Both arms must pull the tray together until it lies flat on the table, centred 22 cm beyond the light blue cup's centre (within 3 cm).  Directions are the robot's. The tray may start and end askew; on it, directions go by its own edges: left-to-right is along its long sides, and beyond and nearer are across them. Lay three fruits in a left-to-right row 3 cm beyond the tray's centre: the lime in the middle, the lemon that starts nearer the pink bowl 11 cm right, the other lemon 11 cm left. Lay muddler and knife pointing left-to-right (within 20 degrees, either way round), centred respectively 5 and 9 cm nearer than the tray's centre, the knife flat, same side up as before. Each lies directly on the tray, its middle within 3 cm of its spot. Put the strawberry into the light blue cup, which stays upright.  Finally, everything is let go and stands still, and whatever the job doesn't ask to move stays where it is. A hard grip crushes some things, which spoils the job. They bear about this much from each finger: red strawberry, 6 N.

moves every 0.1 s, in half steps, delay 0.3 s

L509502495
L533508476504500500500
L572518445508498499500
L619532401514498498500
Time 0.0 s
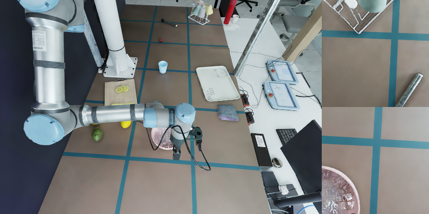C555 R522705327494599489495489401087 L547698735500600504494504400087

L660548347518498498500
L695564286521498493500
L658554315517498494500
L668566261517498490500
L620550314511498493500
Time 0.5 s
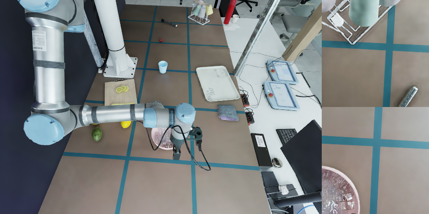C555 R522705327494599489495489401087 L560701725500600509495509401087

L634566246511498489500
L598550296509498489500
L607568213508496485500
L578554271504498487500
L579570182502496484500
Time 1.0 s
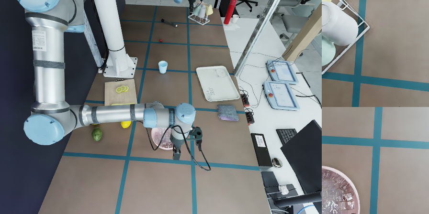C555 R522705327494599489495489401087 L583710694504598518496518402087

L555554247501498488500
L546566158498496482500
L527550231496498486500
L517536296497498490500
L500544224492496487500
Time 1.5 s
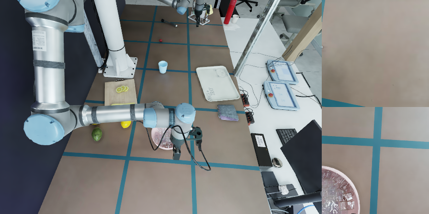C555 R522705327494599489495489401087 L596720654511597520499521402087

L495532285495496489500
L472542181488494485500
L472532243490496487500
L445534170484494486500
L452524244489496489500
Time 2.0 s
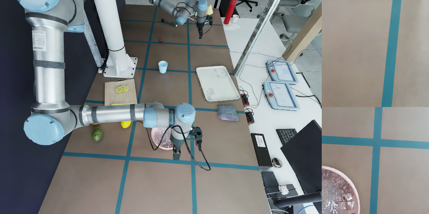C555 R522705327494599489495489401087 L598727616517597519503518402087

L426522193482494488500
L439514266487496492500
L416508232483494490500
L433504299487494494500
L418500280485494494500
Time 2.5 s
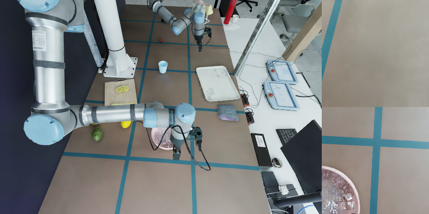C555 R522705327494599489495489401087 L592731573523596513506512401087

L416496291485494494500
L423494322485494496500
L444494370490496497500
L464494420494498499500
L480496456
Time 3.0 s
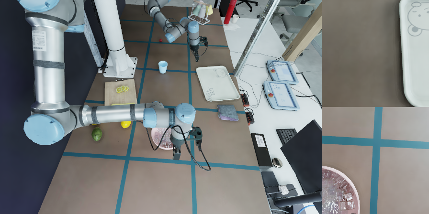C555 R522705327494599489495489401087 L581732540526596507510504401087

L489498477
L494498487
L497498492
L497498494
hold
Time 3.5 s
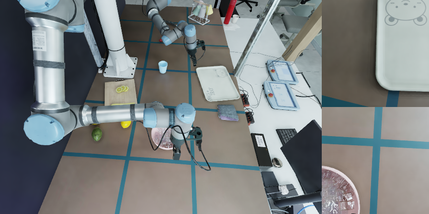C555 R522705327494599489495489401087 L575732528527596504511501401087

hold
hold
hold
hold
R515504508
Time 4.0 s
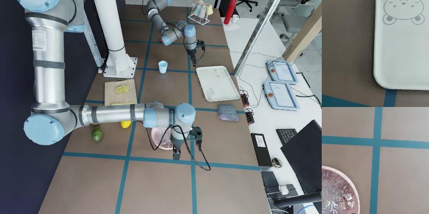C555 R522705327494599489495489401087 L575732527527596504511501401087

R559516535500496498500
R623534581500494498500
R693556645501490496500
R670550632502490498500
R709564694503488496500
R656550654504490498500
R689564724505488495500
R641550680504490498500
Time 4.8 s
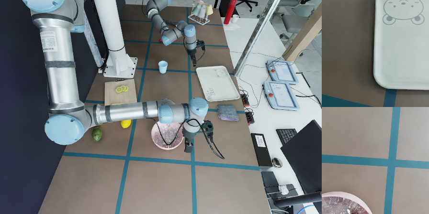C555 R540711339496599489498489401087 L574732527527596504511501401087

R669564757506488497500
R626550706506492497500
R642560781508490497500
R604546721508492497500
R607552781510490499500
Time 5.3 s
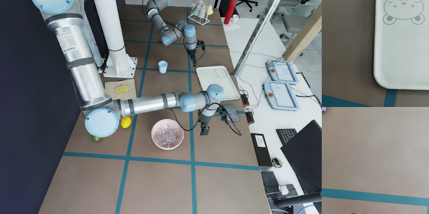C555 R565719368498600491504492400087 L574732527527596504511501401087

R576538718508492499500
R572540757510492499500
R550528695508494499500
R544528708508494499500
R532522675506496499500
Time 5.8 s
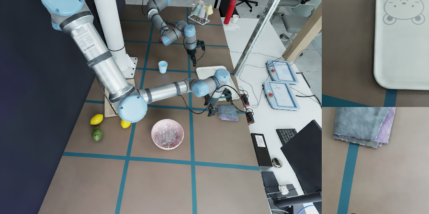C555 R582727405499600496508496400087 L574732527527596504511501401087

R520516630506496499500
R513510585
R506506548
R503504526
R502502514
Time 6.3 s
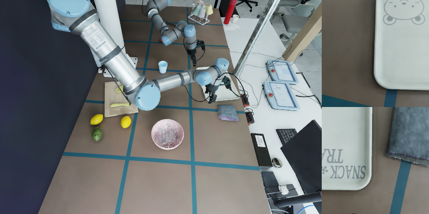C555 R588730432500600499510499401087 L575732527527596504511501401087

R501500508
R501500506
hold
hold
hold
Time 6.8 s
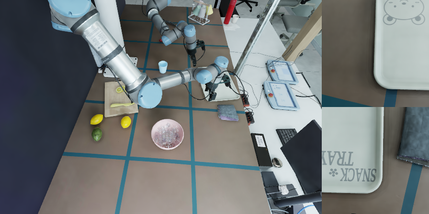C555 R589731437500600500511500401087 L575732527527596504511501401087

hold
hold
R504504500498500500460 L508504501498500500460
R510510501498500500460 L514508502498500500460
R512510501498500500460 L516508502498500500460
R514514502 L521510503
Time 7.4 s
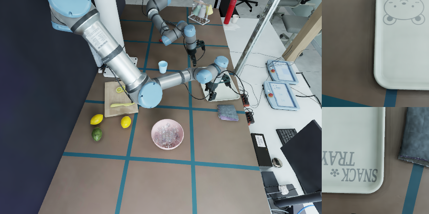C555 R589731437500600500511500401087 L575732527527596504511501401087

R519514504500500500469 L522510501500500500466
R516512502500500500485 L520508502500500500481
R519514504 L522510501500500500495
R519516504 L522510501
R517514504 L520508502
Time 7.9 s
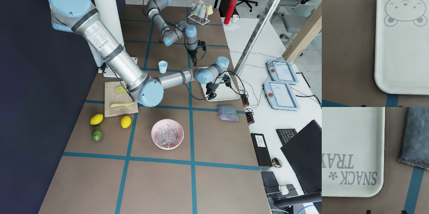C555 R591733437500600500511500401047 L577734528527596503511500401048

R517514504 L522510501
R519514504 L522510501
R515512504 L520508502
R517514504 L522510501
R519516506 L522510501
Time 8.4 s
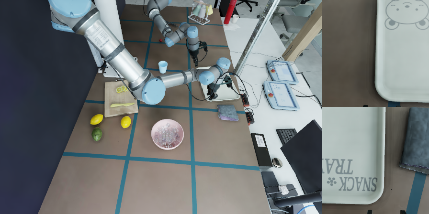C555 R593735438500600500511500401044 L580735528527596503511500401043

R517514504 L520508502
R519514504 L522508501
R519516504 L524510501
R517512504 L520508502
R517514504 L522510501
